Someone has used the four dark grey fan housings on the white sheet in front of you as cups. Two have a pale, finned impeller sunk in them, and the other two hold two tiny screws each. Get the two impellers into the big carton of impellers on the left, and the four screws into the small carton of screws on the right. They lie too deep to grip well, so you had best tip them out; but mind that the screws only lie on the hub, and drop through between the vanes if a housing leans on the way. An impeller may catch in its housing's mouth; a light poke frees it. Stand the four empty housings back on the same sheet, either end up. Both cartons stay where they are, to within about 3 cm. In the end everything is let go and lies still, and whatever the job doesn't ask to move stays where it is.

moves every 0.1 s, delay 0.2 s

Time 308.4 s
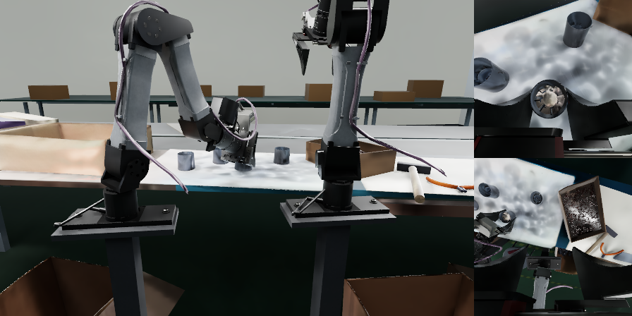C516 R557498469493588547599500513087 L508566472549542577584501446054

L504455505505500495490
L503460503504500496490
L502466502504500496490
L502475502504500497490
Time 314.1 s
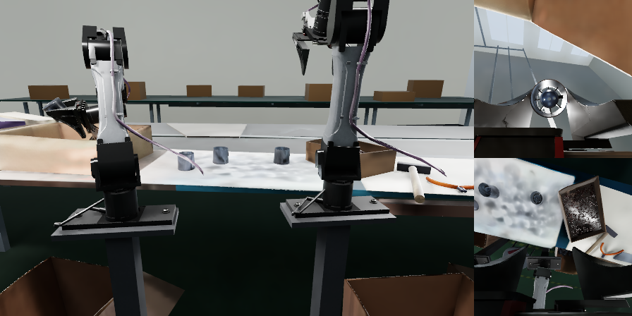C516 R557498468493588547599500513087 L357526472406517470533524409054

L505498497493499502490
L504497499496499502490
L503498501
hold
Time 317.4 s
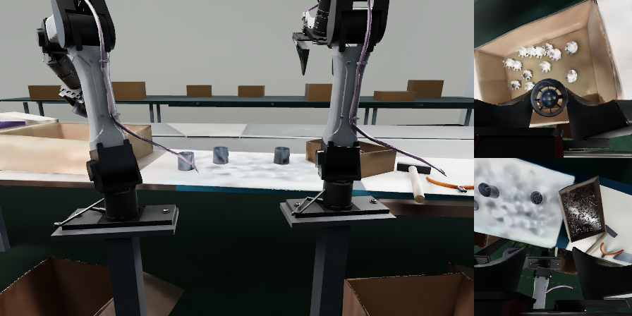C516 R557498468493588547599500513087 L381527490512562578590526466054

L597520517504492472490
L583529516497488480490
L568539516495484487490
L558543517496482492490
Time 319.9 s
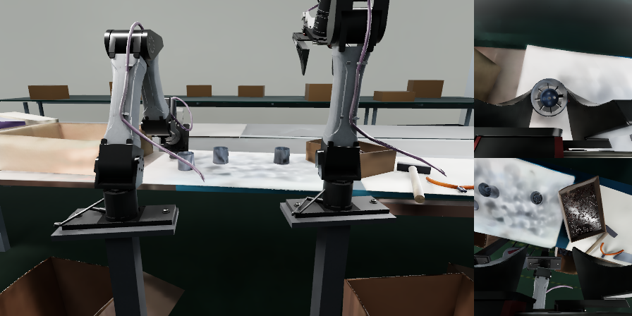C516 R557498468493588547599500513087 L444568514502539592600500498054

L501500500500501500531
L501499500500500500531
L500500500500500500521
hold
hold
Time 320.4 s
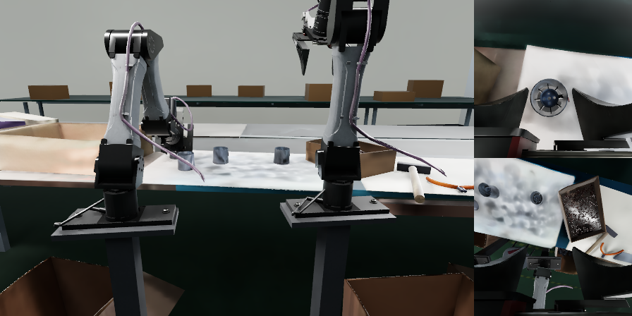C516 R557498468493588547599500513087 L445568514502539592600500498084

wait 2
L499495500
L499491500
L500478500
L500463501
L500437505505500500500
L500419509508500500500
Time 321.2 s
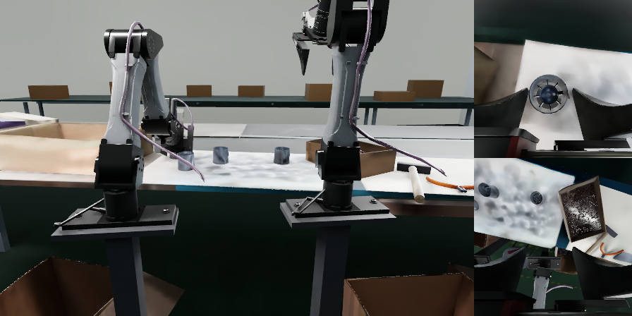C516 R557498468493588547599500513087 L445568511502544590600500498084

L507423491511499500500
L514434469513497500500
L519468445511496500500
L517498434508493500500
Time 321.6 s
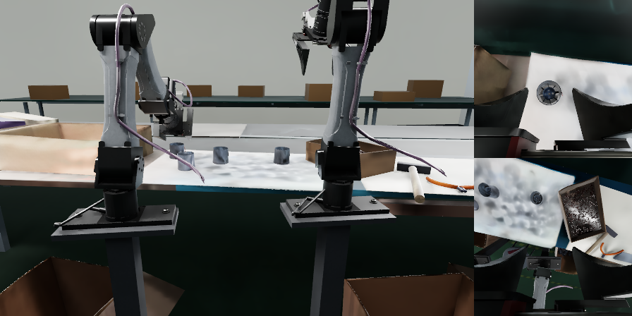C516 R557498468493588547599500513087 L446551509503540592600500497084

L513514432507491500500
L510517434506490500500
L505512445506490500500
L501508455505490499500
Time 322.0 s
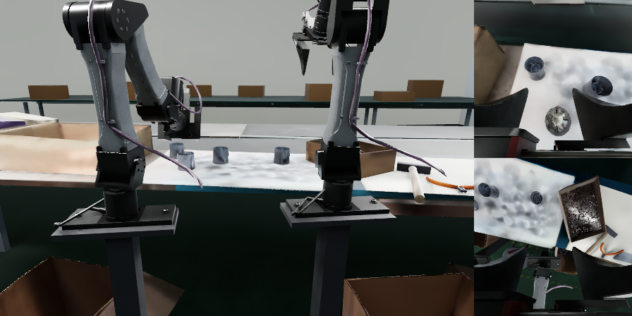C516 R557498468493588547599500513087 L456551487503531595600501497084

L497503470505490499500
L496499480504491499500
L493496491503492499500
L493494497503494499500
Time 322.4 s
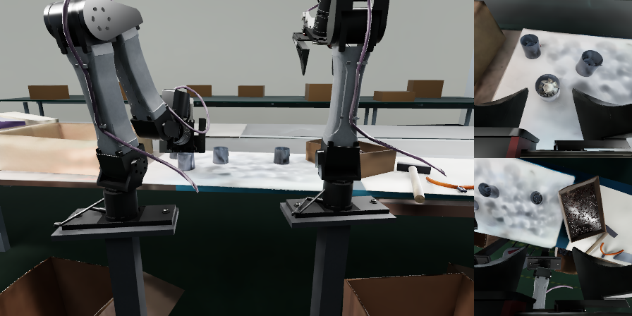C516 R557498468493588547599500513087 L460556471498527596600501501084

L494494500503496499500
L496495500502497499500
L497495500
L497496500
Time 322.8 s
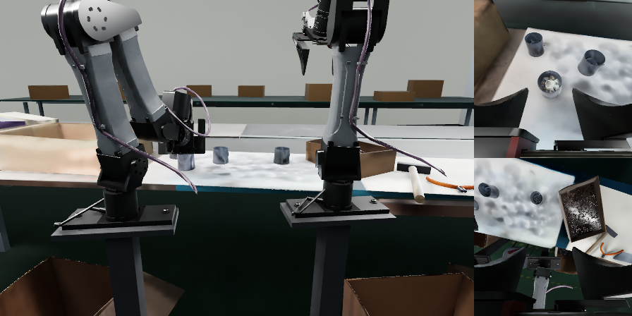C516 R557498468493588547599500513087 L459555470495526596600501505084

L498497500
hold
hold
hold
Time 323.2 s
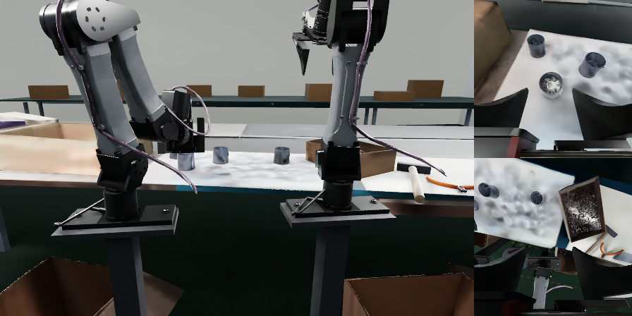C516 R557498468493588547599500513087 L458554470494525597600500507084

hold
hold
L501507507
L501515513
L500525518
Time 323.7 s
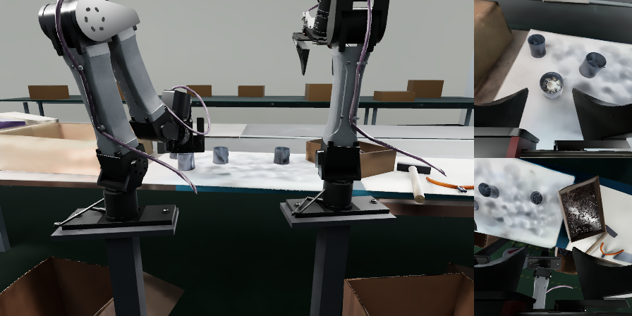C516 R557498468493588547599500513087 L458554470493524597600499507084

L499529521
L500523522
L502517522
L503510518501503501500
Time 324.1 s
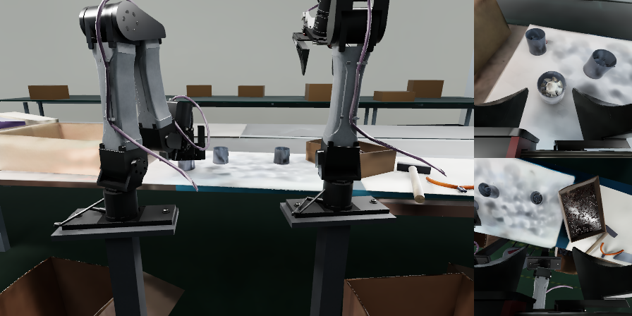C516 R557498468493588547599500513087 L458562474491525596600500509084

L503507514501503501500
L502503511
L502501510
L502499509
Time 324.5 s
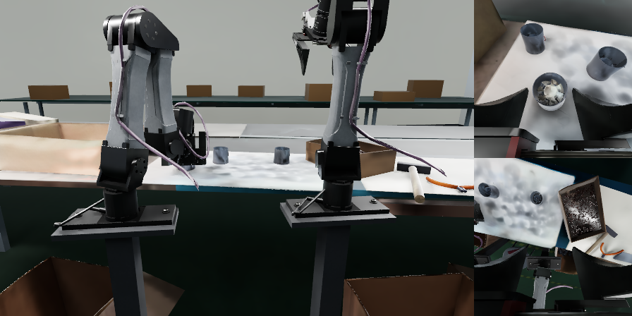C516 R557498468493588547599500513087 L458566478492526596600500508084

L502499508
L501499508501502500494
L501499508501502500494
L501499506501501500488
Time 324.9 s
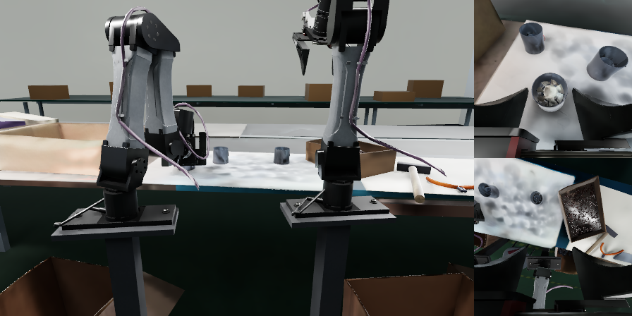C516 R557498468493588547599500513087 L458566478492526596600500508082

L502500503500501501488
L501500502500501501488
L500500501500500500488
L500501500500500500488
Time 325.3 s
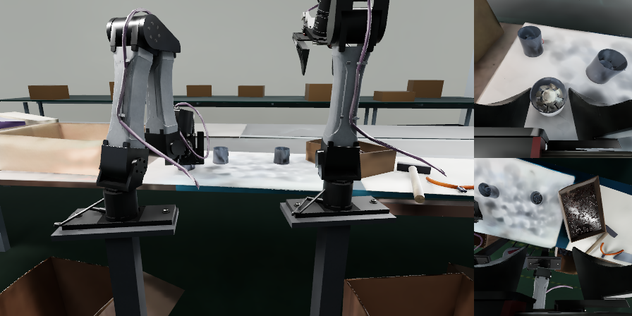C516 R557498468493588547599500513087 L458566480494525597600500507066

L499501500500499500488
L499500500500499500488
L499500500500500500488
L499500500500500500494
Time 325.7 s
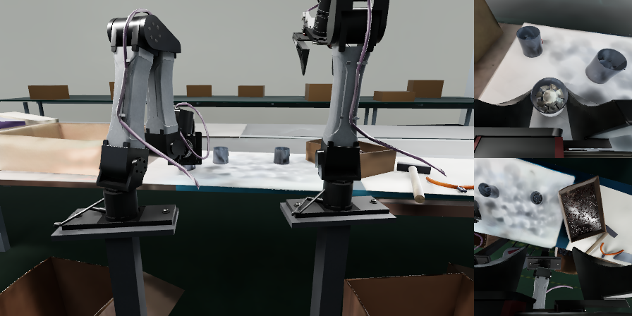C516 R557498468493588547599500513087 L459566480494525597600500506054

L499500500500500500494
L500500500500500500494
L500500500500500500504
hold
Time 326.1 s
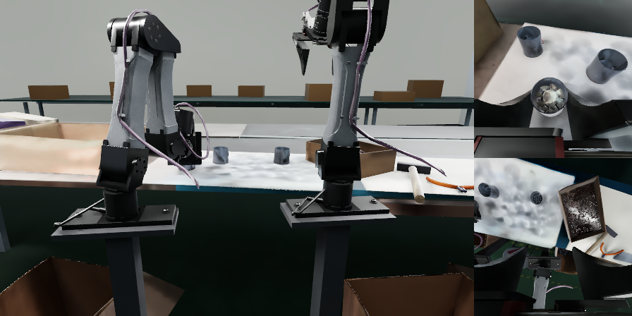C516 R557498468493588547599500513087 L458566480494525597600500507054

hold
L500496500500500500490
L500492500
L500480500
L500470500
L501458502503500498490
L502451505505500498490
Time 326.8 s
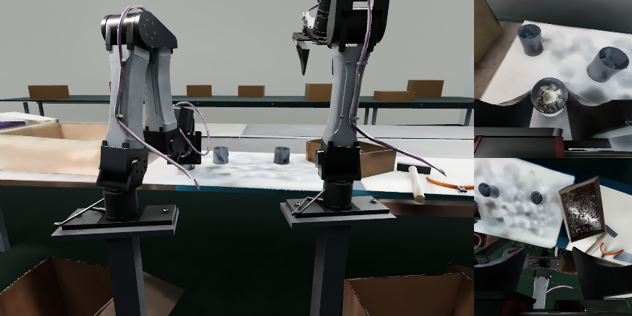C516 R557498468493588547599500513087 L458565479493528596600502506054

L502454505505500498490
L502460505505500498490
L502474503504500498490
L502484502504500498490
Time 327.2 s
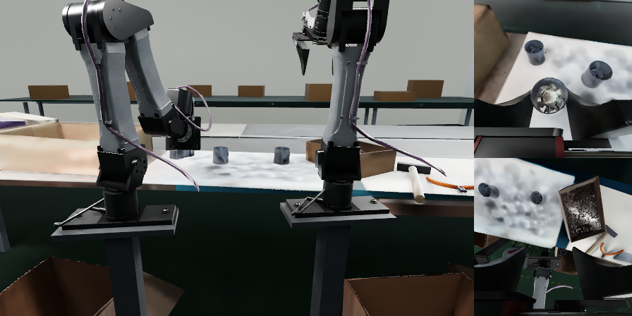C516 R557498468493588547599500513087 L458554479493528596600502506054

L501490502
L501492501
L501492501
L501492501
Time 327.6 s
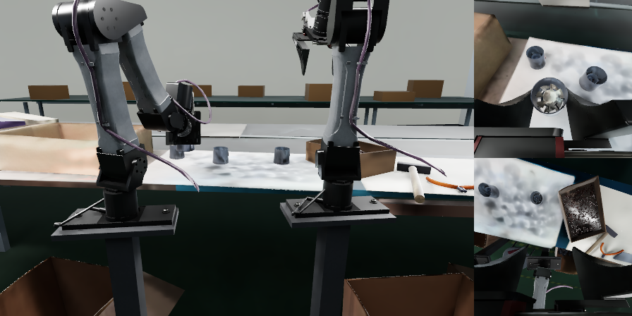C516 R557498468493588547599500513087 L458551480493527596600501507054

L501492501
L501494501
L501497501
hold
hold
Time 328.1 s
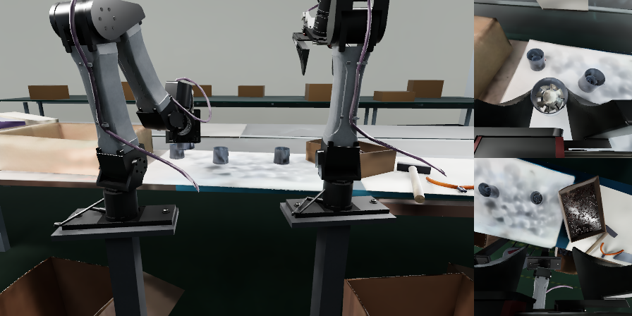C516 R557498468493588547599500513087 L458549480494525597600500507054

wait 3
L494495501500498500490
L487490502500497500490
L469477506500491500490
L455467509500487500490
L442459513502481499490
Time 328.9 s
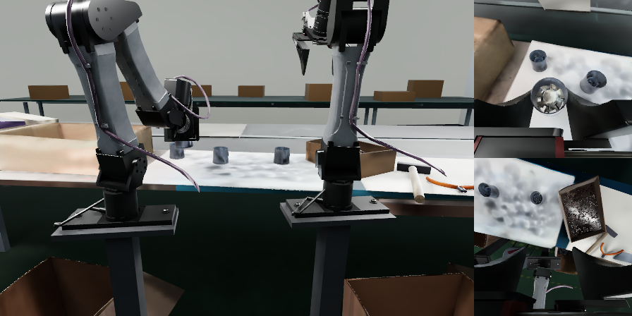C516 R557498468493588547599500513087 L455547480491526596600501509054

L435458514503477499490
L428470514500473496490
L423481513498471493490
L423492513495472484490
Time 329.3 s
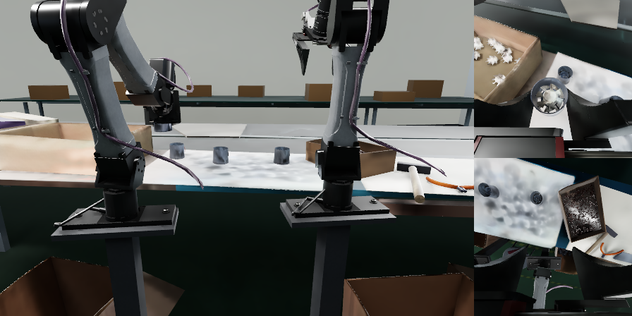C516 R557498468493588547599500513087 L433533485468526591594500534054

L428503512493475476490
L443507512495481464490
L459508514498487456490
L480508514500493447490
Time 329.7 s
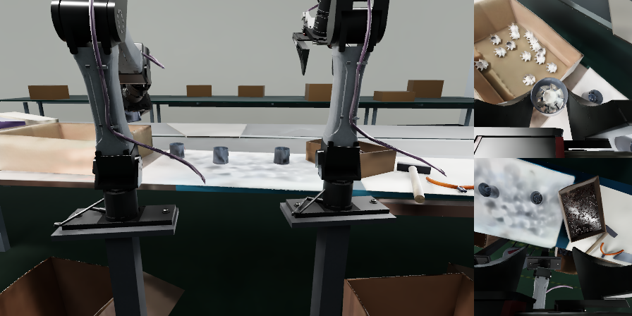C516 R557498468493588547599500513087 L409530487448540575579491560054

L495509514501497441490
L510509513502500434490
L518508513502501429490
L525506511502502423490
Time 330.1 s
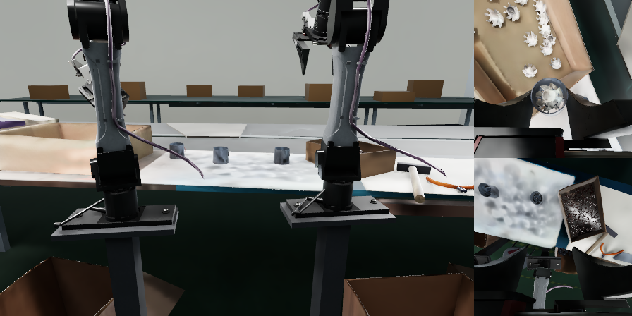C516 R557498468493588547599500513087 L396532488470570565552455573054

L527502510502502420490
L527496509502502418490
L525491509503501417490
L522477508503500419490
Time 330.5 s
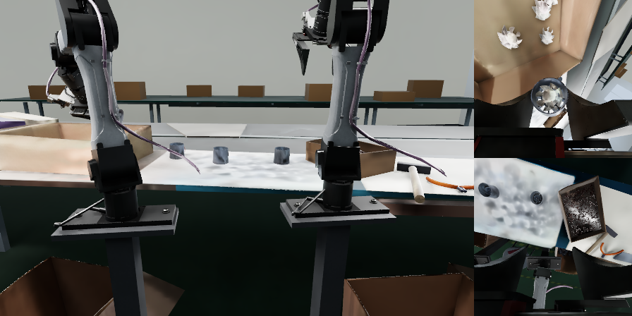C516 R557498468493588547599500513087 L400536488527575561503436577054

L517464507503499419490
L509466508507498445490
L499476510512497471490
L496484506510497487490
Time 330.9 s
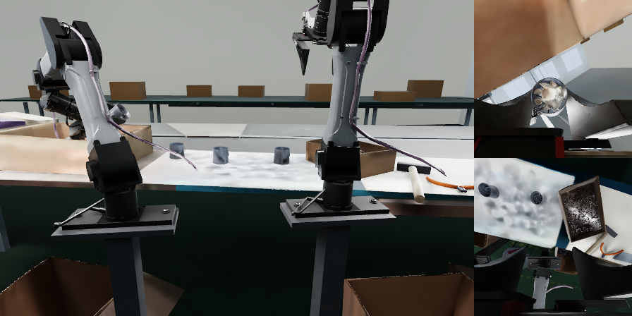C516 R557498468493588547599500513087 L406533488569543558459457580054

L496491503506498492490
L497499501503499493490
L497501501502499494490
L497503501501499495490
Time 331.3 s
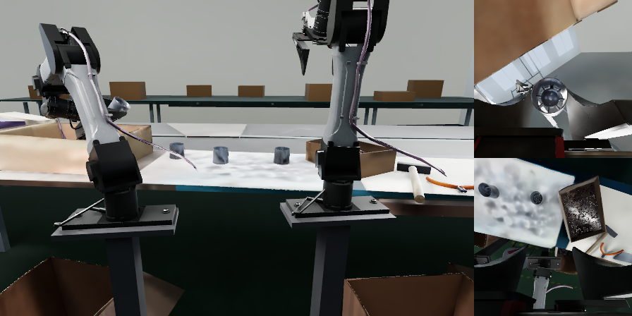C516 R557498468493588547599500513087 L407527490573528562452456576054

L498504500500499497490
L500503500
L501503500
L501503499
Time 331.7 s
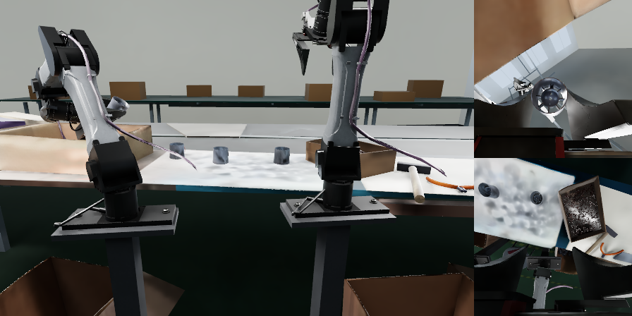C516 R557498468493588547599500513087 L406527491573524563450456575054

L501504499
L501504499
L501503499
L501502499
hold
